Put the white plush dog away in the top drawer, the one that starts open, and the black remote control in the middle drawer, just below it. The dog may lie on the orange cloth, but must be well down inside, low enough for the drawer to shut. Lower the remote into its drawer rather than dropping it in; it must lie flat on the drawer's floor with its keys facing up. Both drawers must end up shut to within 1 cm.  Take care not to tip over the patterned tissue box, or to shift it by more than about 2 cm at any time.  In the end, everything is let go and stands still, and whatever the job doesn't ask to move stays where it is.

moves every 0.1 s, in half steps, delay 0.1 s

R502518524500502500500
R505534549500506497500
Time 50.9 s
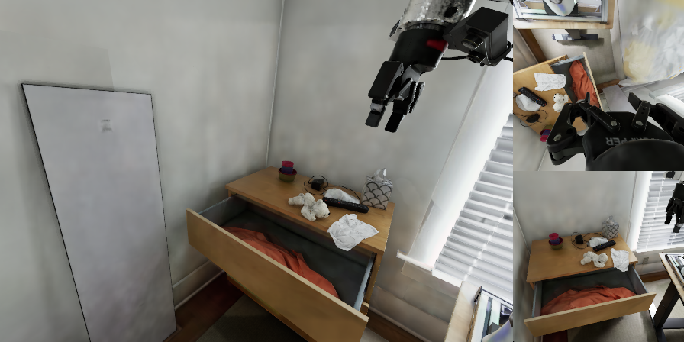C521 R559517352482598500420486442088e666465279

R506550573500508497500
R504542569501506496500
R505546575501506496500
R506546581501504496500
R507552589501504496500
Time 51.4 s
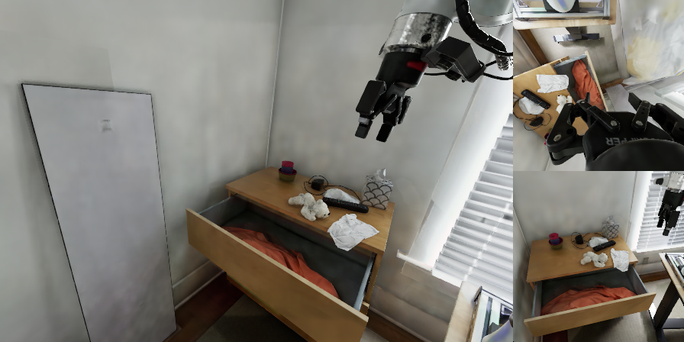C521 R560524361484599500416486447088e662463282

R506542573
R507544576501504496500
R507546579502504497500
R507550589504504495500
R506540573
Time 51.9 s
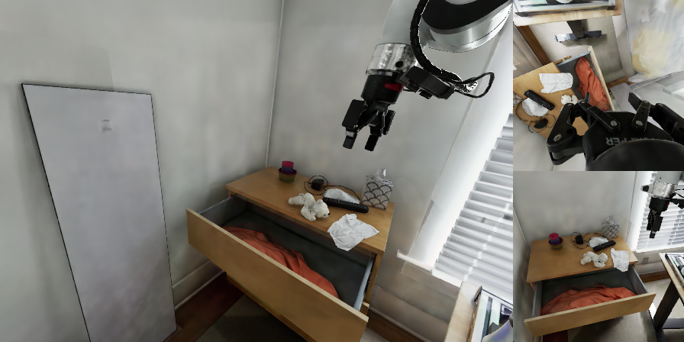C521 R561533373486599500414488451088e656460288

R507542576501502496500
R507544579501504496500
R508548590501504496500
R504536576
R503538581501502496500
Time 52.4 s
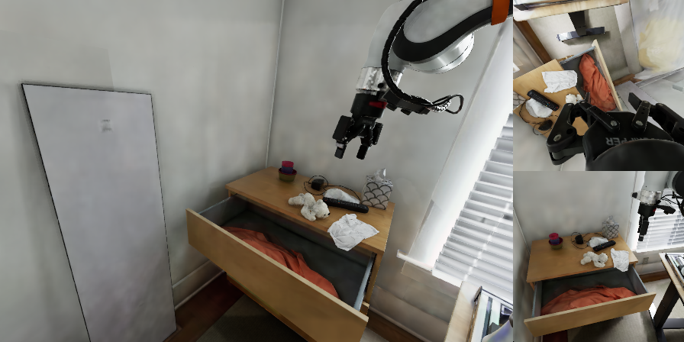C521 R563542384488599500411490455088e650457295

R502538585501504496500
R502542595502504494500
R501534580
R500536584501502496500
R501540587501504496500
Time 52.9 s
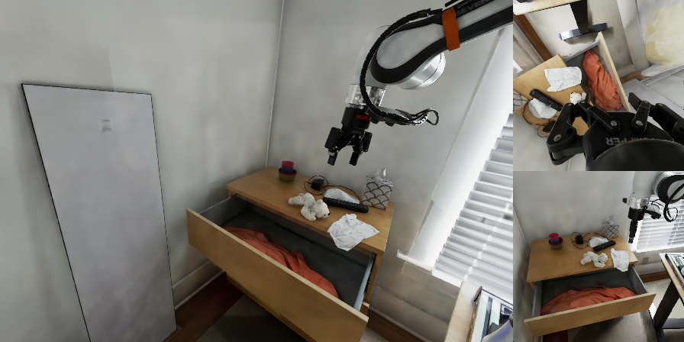C521 R564550396491600500409492459088e643456304

R503544596501504496500
R503536581
R502538585501502496500
R501542590501502496500
R502546598502504494500
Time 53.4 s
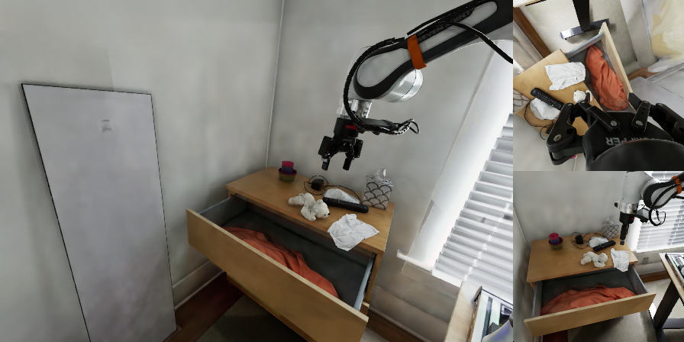C521 R565559407493600500408493463088e637456314

R502536582
R502540585501504496500
R502542588502504497500
R505546598502506497500
R504538582
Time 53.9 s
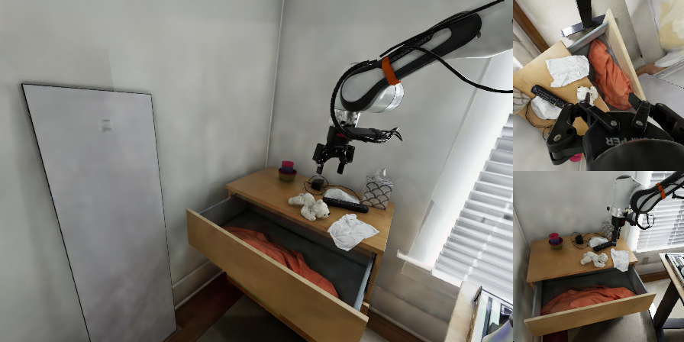C521 R566567419495600500406495466088e630458325

R504540586501504496500
R501542590502504494500
R502548598502504494500
R502538582501504496500
R504544586501506496500
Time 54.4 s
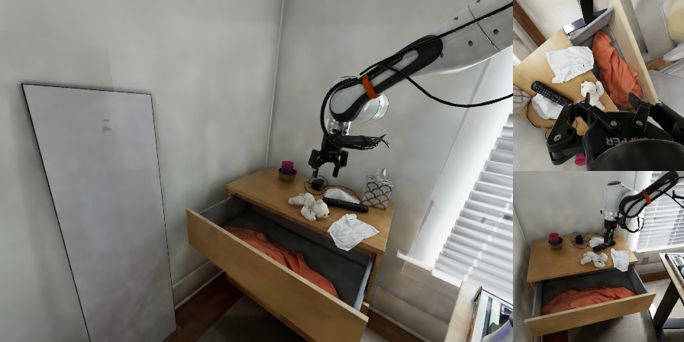C521 R568575431497600499405497470088e625462336

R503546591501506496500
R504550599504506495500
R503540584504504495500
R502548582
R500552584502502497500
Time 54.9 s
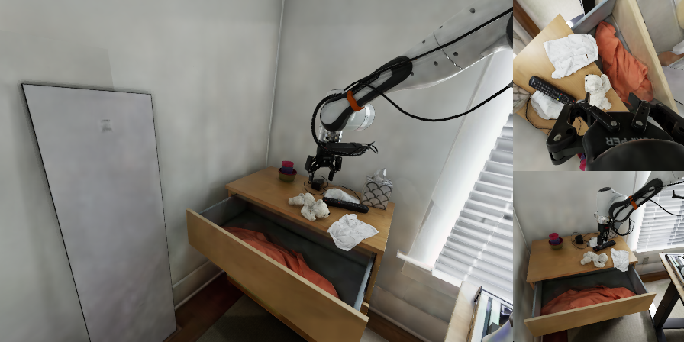C521 R569584443499600499404499473088e620468347

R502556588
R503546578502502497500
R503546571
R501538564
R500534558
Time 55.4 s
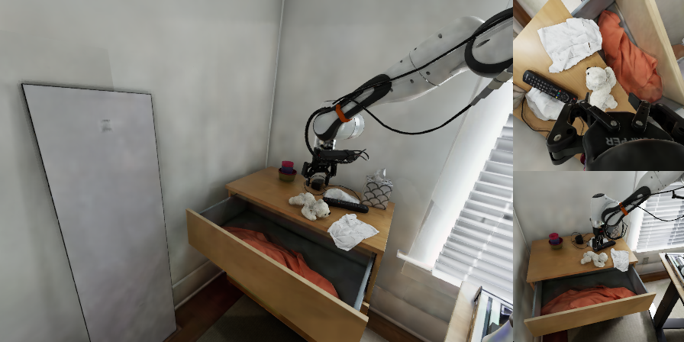C521 R570593453500600498403500476088e616475356

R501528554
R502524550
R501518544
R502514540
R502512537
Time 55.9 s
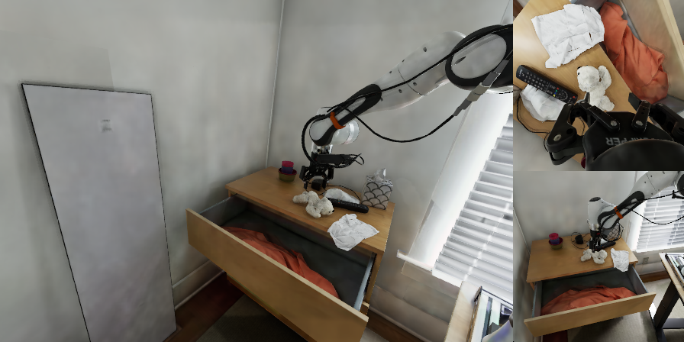C521 R570599458501600498403500477088e614480361

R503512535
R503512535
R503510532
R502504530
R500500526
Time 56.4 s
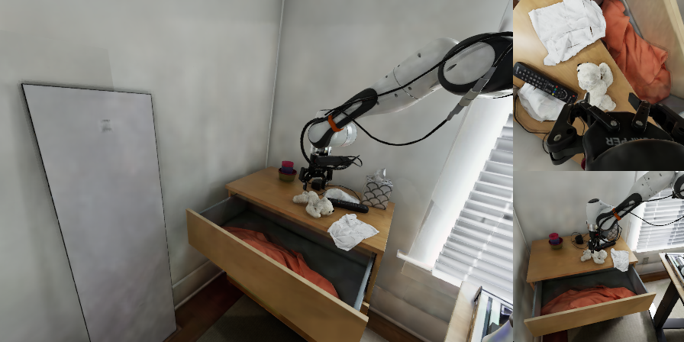C521 R570601460501600498403501477088e614482363

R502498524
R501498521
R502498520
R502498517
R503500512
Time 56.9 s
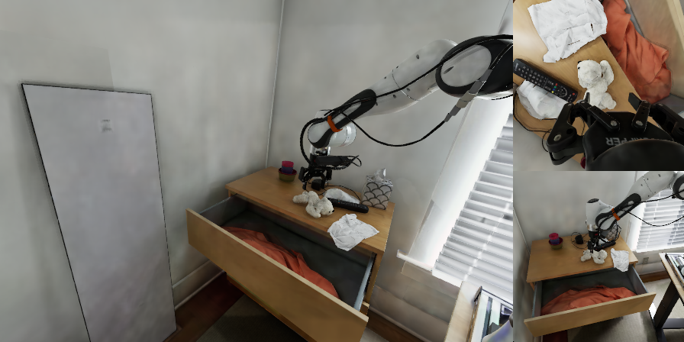C521 R570601462501600499403500476088e614483364

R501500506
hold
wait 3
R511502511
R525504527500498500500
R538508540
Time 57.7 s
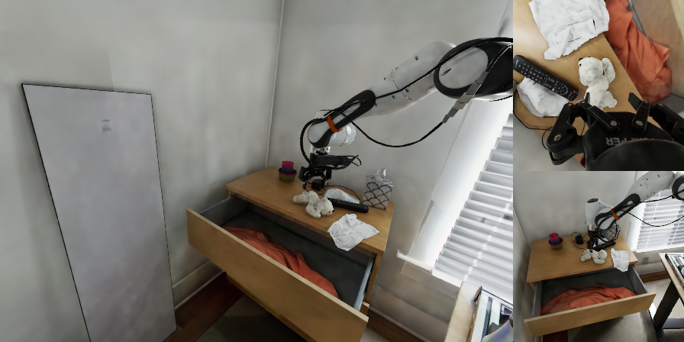C521 R570601464501600500403501475088e614484365

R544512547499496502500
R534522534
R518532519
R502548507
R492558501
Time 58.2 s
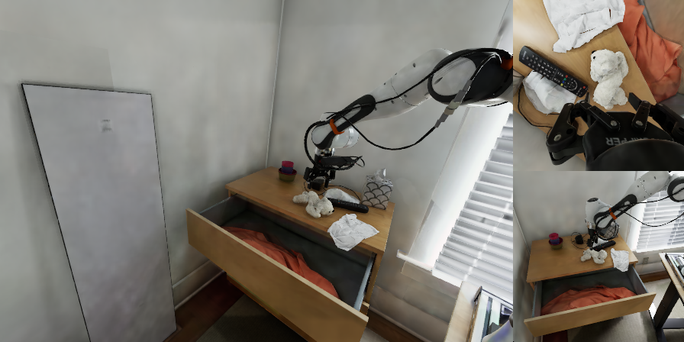C521 R578604470501600500404501473088e615487369

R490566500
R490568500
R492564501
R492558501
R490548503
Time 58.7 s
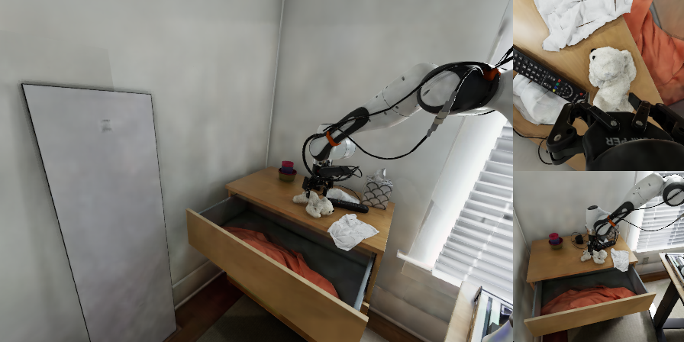C521 R578616470502600500404501472088e614492372

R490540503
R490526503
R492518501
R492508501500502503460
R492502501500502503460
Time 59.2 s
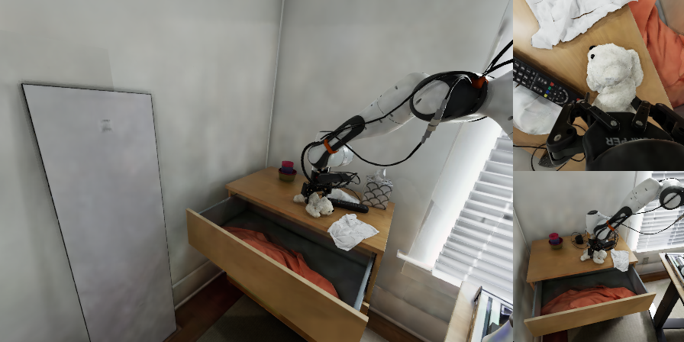C521 R577623470502600500404502472087e613496374

R493500499500502503460
R492502497498502503460
R495504494498502503460
R495506494498502503460
R495506494498502503460
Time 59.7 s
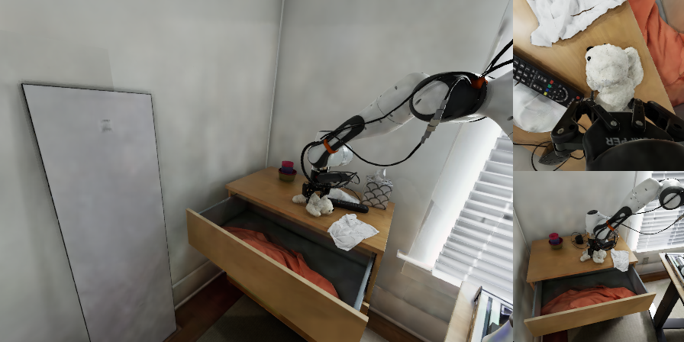C521 R577622471501600501404501472070e613496374

R495506494
R496506492
R496506492
R496506492
R496468492
R496432492
R496396492
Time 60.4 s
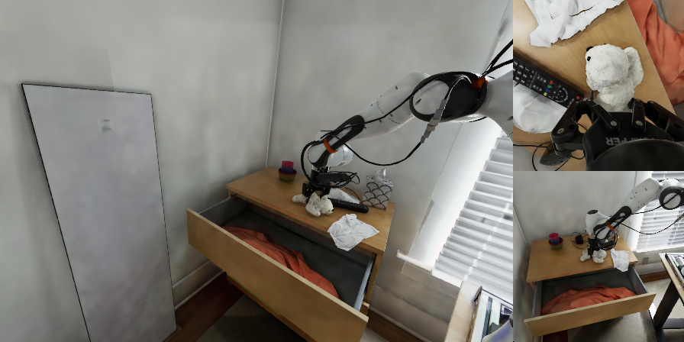C521 R577622471500600501404500473069e613496374

R499364489497498500460
R503384487497498498460
R507414485497498498460
R508450483497498498460
R511476483497498498460
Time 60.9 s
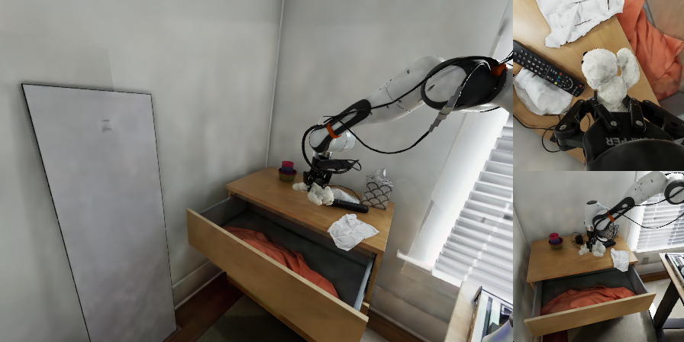C521 R575607472499600501404499473058e615490370

R511484483497498498460
R511484483
R510482487
R509482489
R506484492
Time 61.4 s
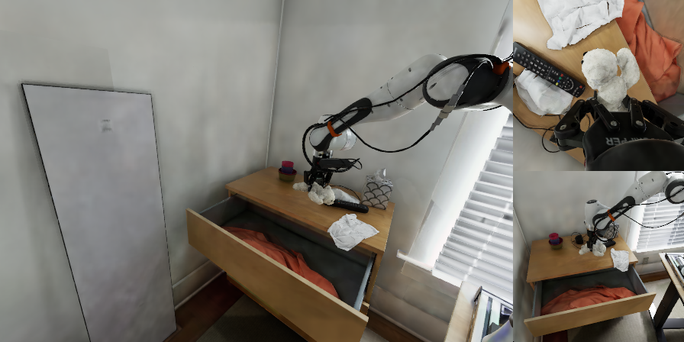C521 R576606471499600500404499473057e615489370

R506490495
R505496496
R504502501
R503506502
R500506503
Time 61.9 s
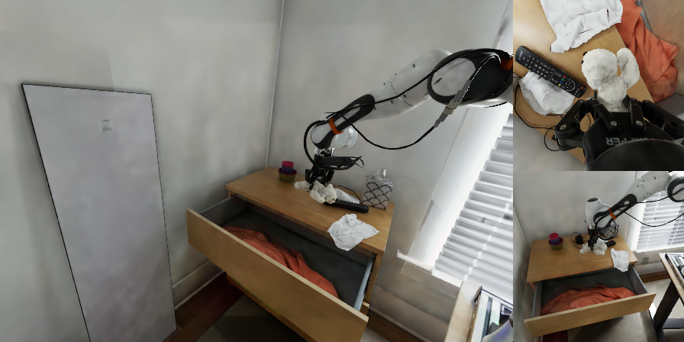C521 R576604469500600499404499473057e615487368

R499504504
R498502506
R498502506
R498502506
R498502506
R499502507
R481504482501494498490
R462504460501488498490
R445506437500482500490
R437504421502478501490
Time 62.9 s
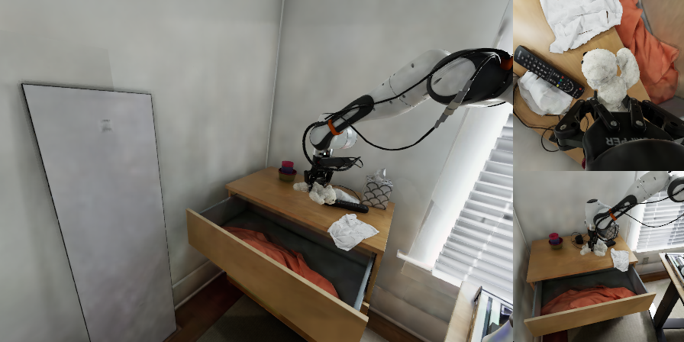C521 R574605467501600499405501470057e614487368

R438498414502476501490
R443494410502478501490
R446492410500478503490
R448492411502478504490
R449494412502476504490
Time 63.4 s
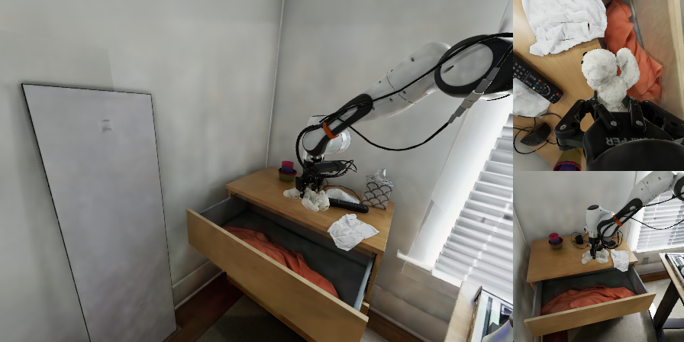C521 R561607453501600499410501456057e611483362

R449494412503476502490
R448494411502476501490
R448494411502478501490
R446494413502478501490
R447496415502478504490
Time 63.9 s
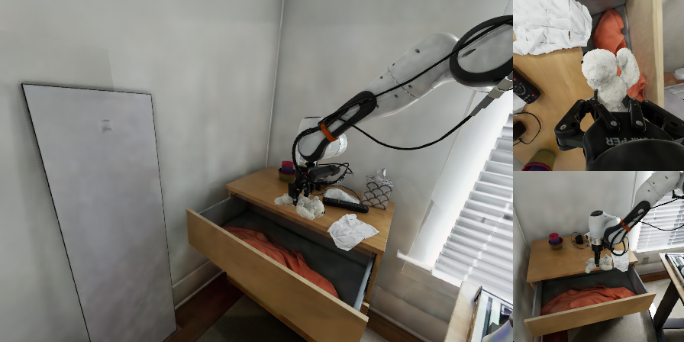C521 R550607438502600499417501444057e609479357

R449498419502478504490
R452512422502478504490
R454526426502480501490
R467524444502484501490
R475544458502488501490
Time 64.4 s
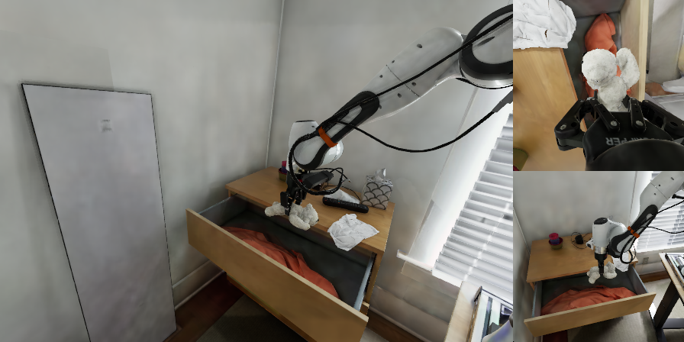C521 R540610424501600499426501433057e606477353

R479564471502492504490
R484566482502494504490
R487584490
R488594496
R490600500
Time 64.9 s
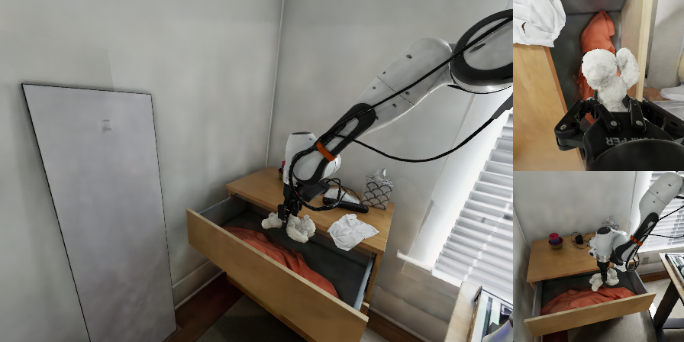C521 R538620418501600500430501429057e603481354

R490606503
R489608507
R486606512
R483608515
R481608515
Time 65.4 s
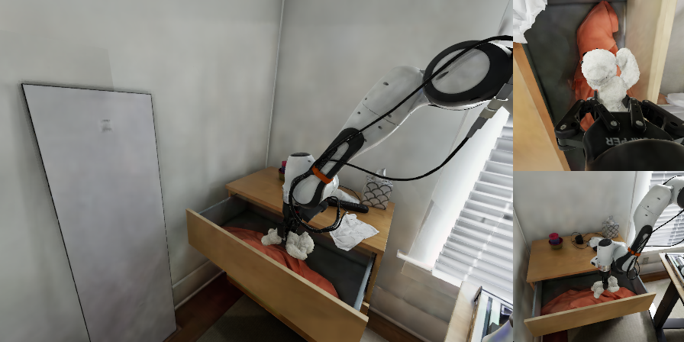C521 R539637416501600499431500428057e598490360

R481610515
R481608515
R481608515
R482594516
R482580516
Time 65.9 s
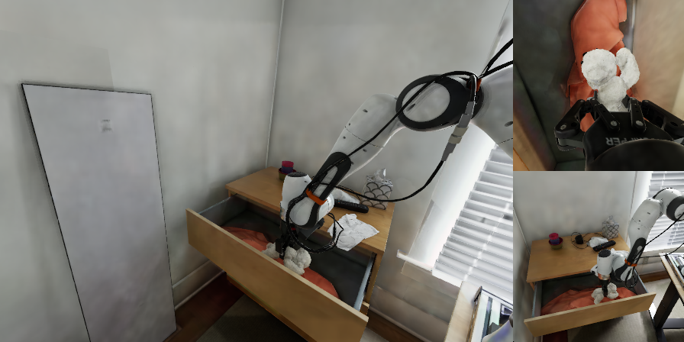C521 R539655416501600499431500428057e593502365

R482560516
R484550511
R485546503
R486542502
R486540499499504502532
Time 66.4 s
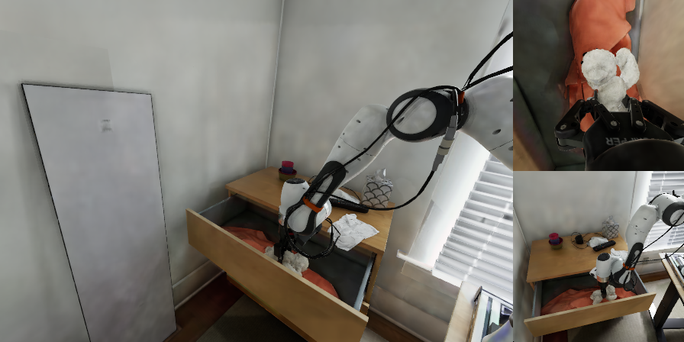C521 R538660419501600500431501428057e591507367

R487540497499504502532
R487538497499504502532
R487534497499504502525
R486522502500504503516
R488506506502506501508
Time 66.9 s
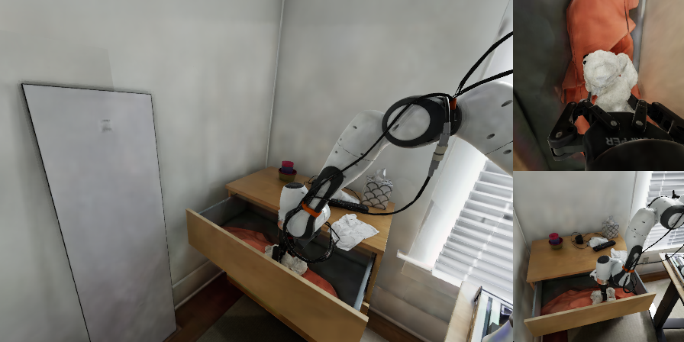C521 R538665418501600499431500428085e590511367

R492494507
R496488505
R500488500
R504492498
R506492495
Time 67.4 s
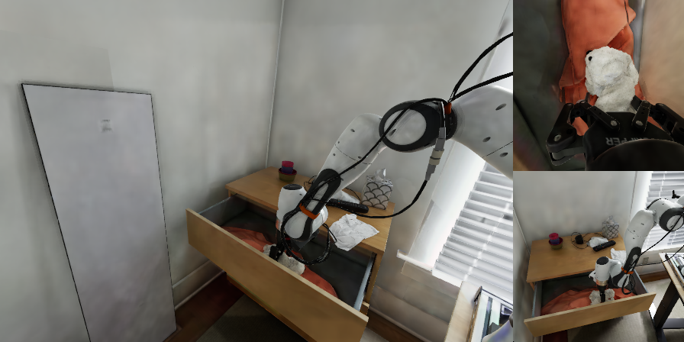C521 R536666419500600500429500430088e589513368

R506492495
R506492495
R503446492
R501400488
R501356483
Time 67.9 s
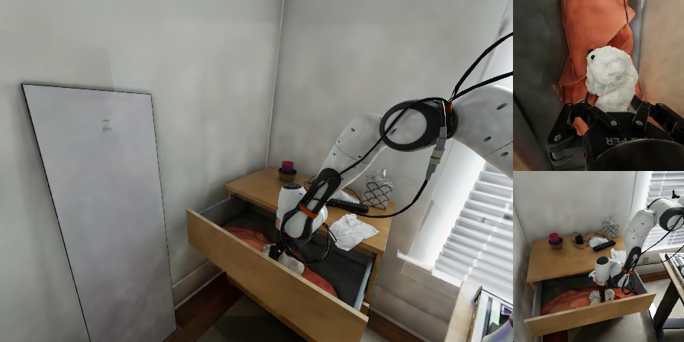C521 R535664419500600501429500429088e590511367

R504330472
R507320465
R512322461
R517376462
R520428468
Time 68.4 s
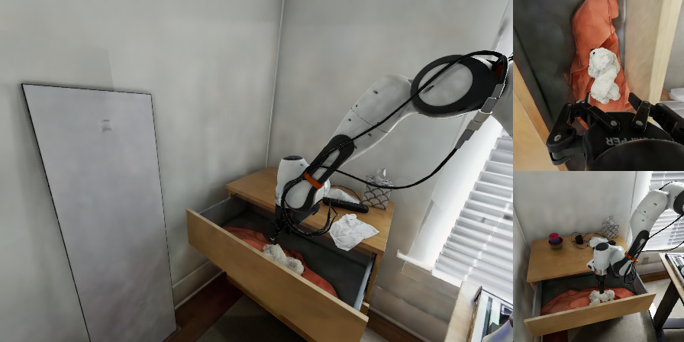C521 R532636419500600502429501429088e595493360

R519476472
R517502478
R512510481
R506506489
hold
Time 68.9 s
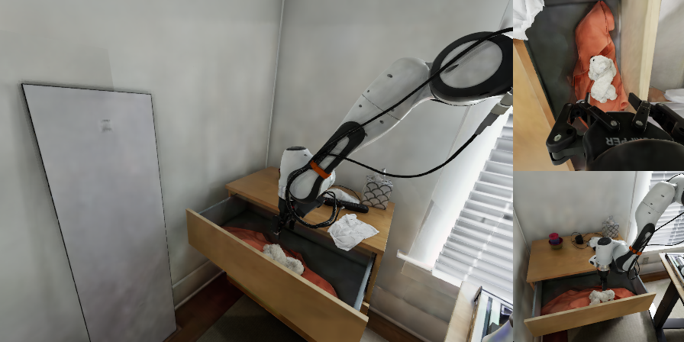C521 R534630416501600501429501429088e598486357

R497496500
R496496502
R496496502
R498496503
R498496503
R499496504
R499498504
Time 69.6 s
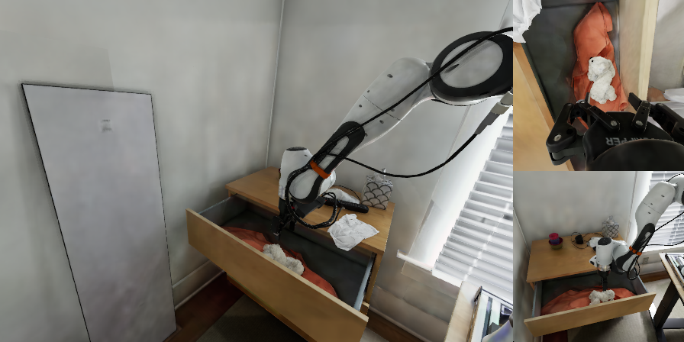C521 R534630415501600500429501430088e598486357

hold
hold
hold
hold
hold
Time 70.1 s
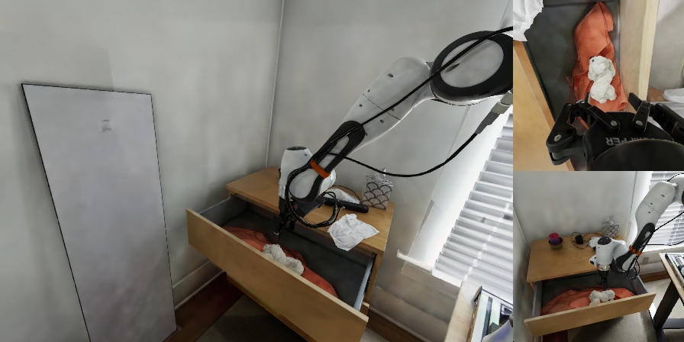C521 R534630415501600500429501429088e598486356

hold
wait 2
R481502475508496493477
R463500453518494486477
R454500439523492480479
R448500427530494475465
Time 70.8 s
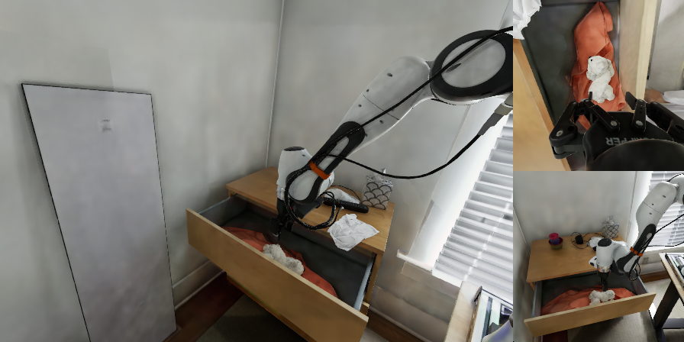C521 R531630413503600502431504427072e596486354

R448498424534494473474
R455496437534496476477
R453496443534496476460
R452496448535496474469
R453500456536496477478
